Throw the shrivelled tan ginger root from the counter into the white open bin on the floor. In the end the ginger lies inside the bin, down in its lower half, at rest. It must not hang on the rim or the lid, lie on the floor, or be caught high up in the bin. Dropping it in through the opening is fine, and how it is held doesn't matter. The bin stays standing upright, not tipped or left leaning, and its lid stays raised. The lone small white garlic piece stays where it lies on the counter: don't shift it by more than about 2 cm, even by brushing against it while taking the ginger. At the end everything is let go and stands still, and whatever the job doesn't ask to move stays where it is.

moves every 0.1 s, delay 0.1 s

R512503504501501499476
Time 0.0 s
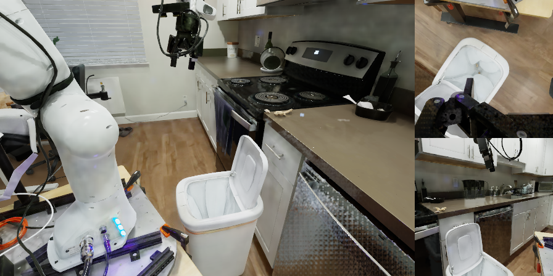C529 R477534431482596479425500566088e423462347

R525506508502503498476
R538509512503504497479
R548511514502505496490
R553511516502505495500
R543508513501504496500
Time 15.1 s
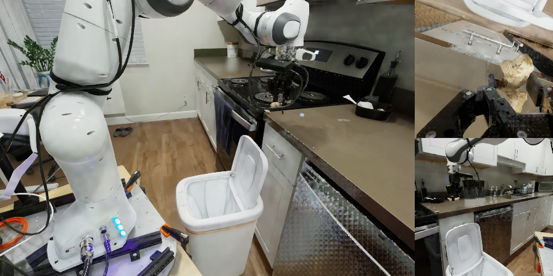C529 R569572444500600500448500585042e473480377

R445500482500508500490
R441501481500508500490
R450501483500507499490
R449501483500507499490
R447501482500508499490
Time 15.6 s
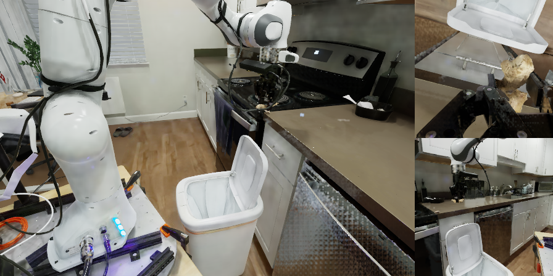C529 R555573441499600500452500588042e462473372

R442502482500508499490
R451501484500507499490
R451504483500507499490
R450507482500508499490
R446511482501508499490
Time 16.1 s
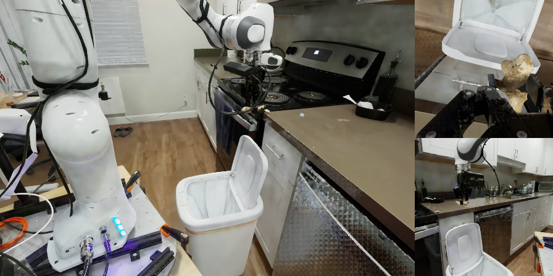C529 R540575438499600499457500590042e453468367

R455509484501507499490
R455512485501507499490
R455516485501508499490
R452521485501509499490
R460517486501507500490
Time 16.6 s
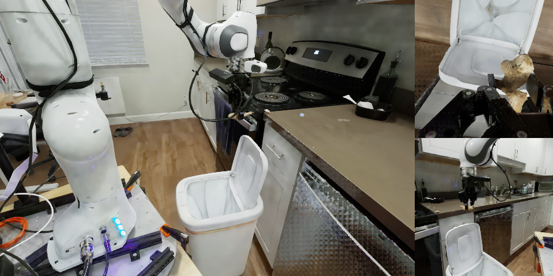C529 R527582435500600499462501592042e446465363

R462521487501507500490
R463524487501508499490
R461530487501508499490
R467523489501507499490
R469526489501507499490
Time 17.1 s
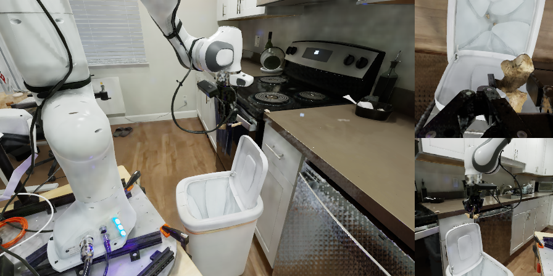C529 R516593432499600499466501594042e443464363

R472528490501508499490
R471534490500508499490
R476528491500507500490
R479533493500507500490
R482537493500507500490
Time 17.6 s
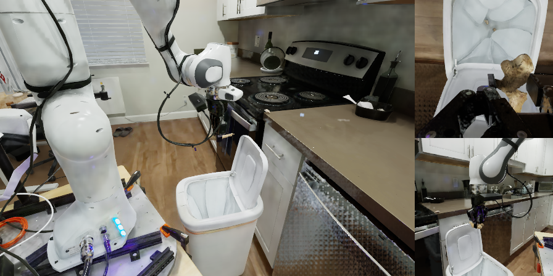C529 R509603430500600500471500596042e445465364

R482543494500508499490
R484536494499506500490
R486538495499505499490
R488539495499503499490
R488544495499503499490
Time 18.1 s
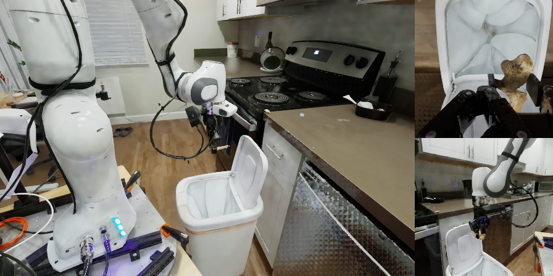C529 R504617429499600501476499597042e451468370

R490536494
R491538494
R494540495
R494545495
R495536495
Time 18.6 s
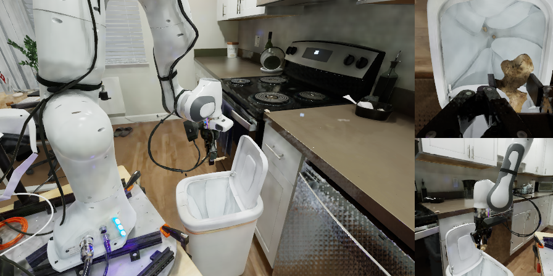C529 R502632428499600501477499597042e460474378

R497539497
R500538498
R501539499
R501537499
R501526499
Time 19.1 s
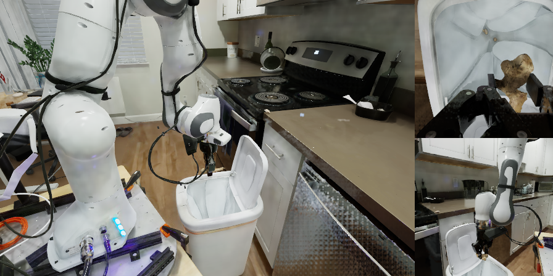C529 R500646428499600501477499597042e468482386

R501521499
R502517498
R502515498
R501514497
R501512497
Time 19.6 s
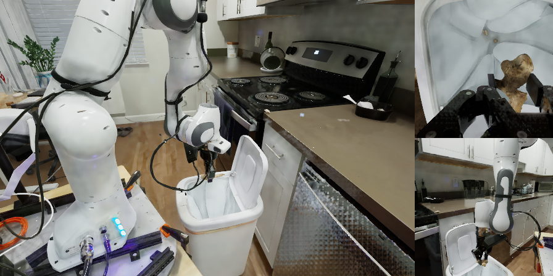C529 R501654428499600501478499597042e472488391

R500511497
R500510497
R500509497
R500508497
R501505497
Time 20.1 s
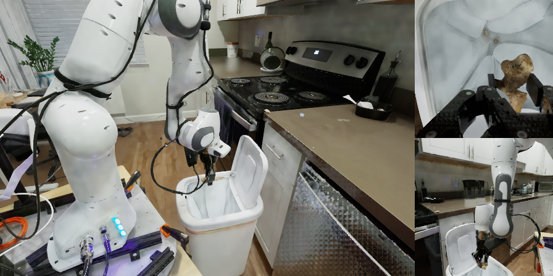C529 R500658428499600501478499597042e474491394

R501502497
R501500497
R500499497
R500498497
R499498497
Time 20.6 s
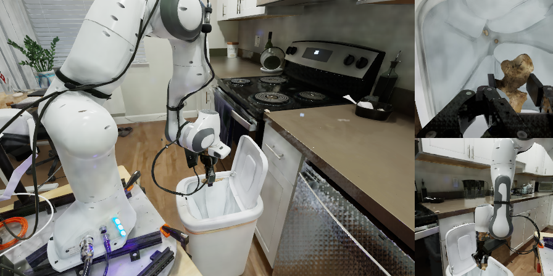C529 R501659428499600500478500598042e474493395

R499498498
R499498498
R499498498
R499498498
R499498498
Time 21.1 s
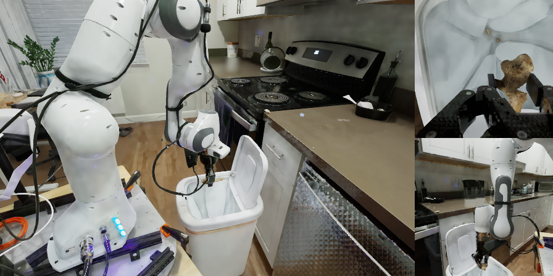C529 R501659428500600499479501598042e473493395

R499498498
R499498499
R499498499
R500498499
R500498500
R500498500
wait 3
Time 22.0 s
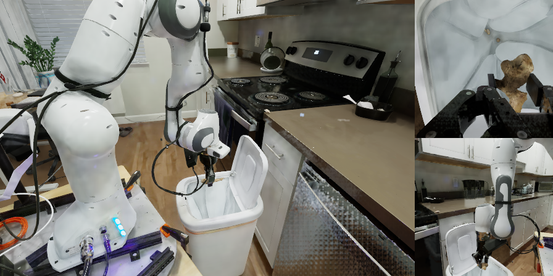C529 R501658428500600500479500598042e473492395

hold
hold
R500500500500500500540
R500500500500500500540
R500500500500500500540
R500500500500500500538
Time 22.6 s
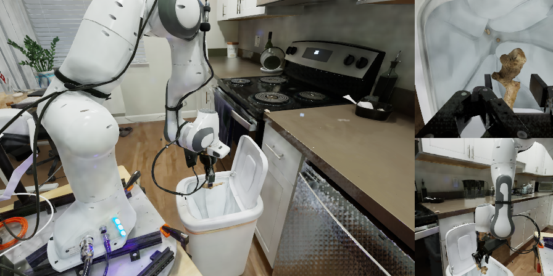C529 R501658428500600500479500598059e473492395

R500500500500500500528
R500500500500500500519
R500500500500500500509
hold
hold
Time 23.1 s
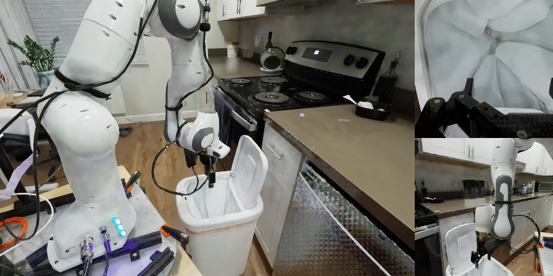C529 R501658428500600500479500598088e473492395

hold
hold
hold
hold
hold
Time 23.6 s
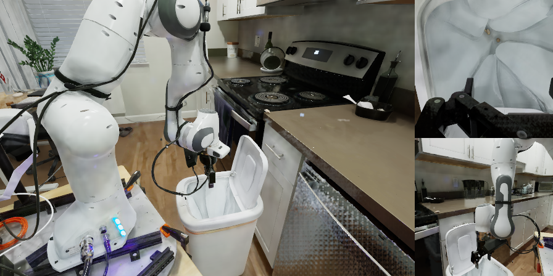C529 R501658428500600500479500598088e472491394

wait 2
R500485500
R500470500
R500449499
R498433498
R497427497
R496426495
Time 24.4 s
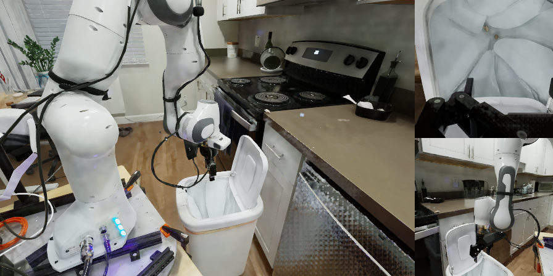C529 R502644429501600500479500598088e467483388

R495448493
R494469493
R494488494
R495499496
R496502499
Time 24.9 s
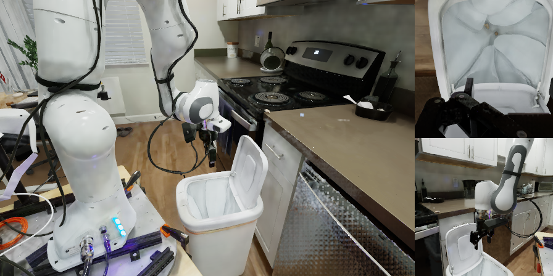C529 R501630427502600500479501598088e458472377

R498502500
hold
hold
R501501502
R502500502
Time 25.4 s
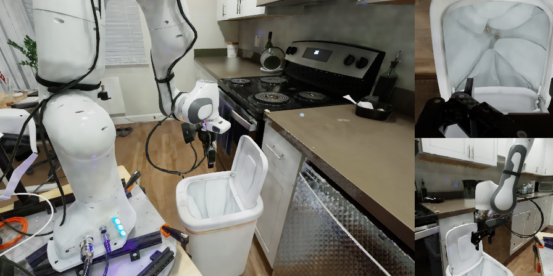C529 R500631427500600500479500598088e458472377

R502500503
R502500502
R502501502
hold
hold
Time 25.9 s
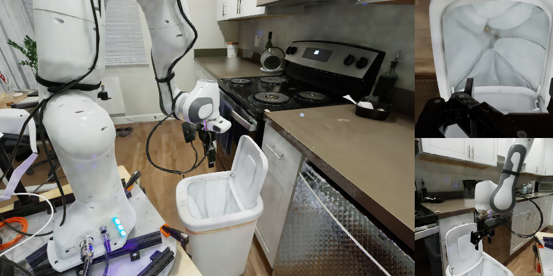C529 R501630428500600500479500598088e458472377

hold
hold
hold
hold
hold
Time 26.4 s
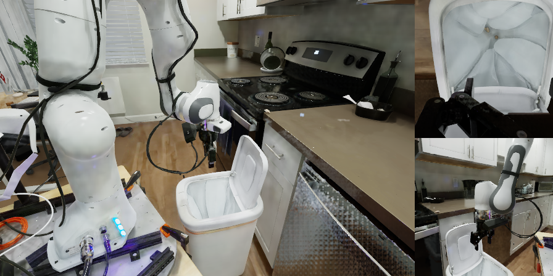C529 R501631428500600500479500598088e458473377

hold
hold
hold
hold
hold
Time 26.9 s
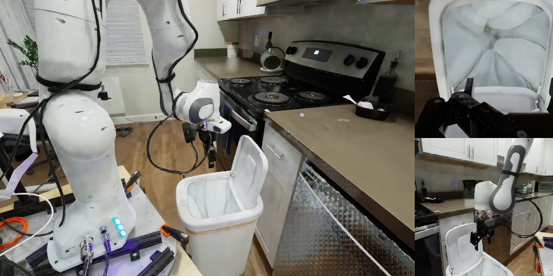C529 R501631428500600500479500598088e458473377

hold
hold
hold
hold
hold
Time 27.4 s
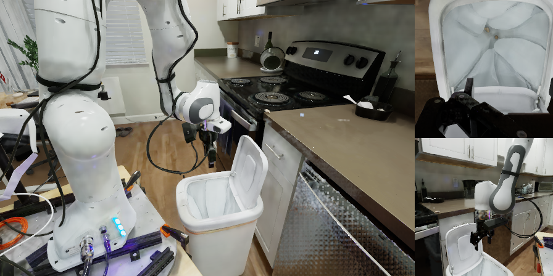C529 R501631428500600500479500598088e458473377

done
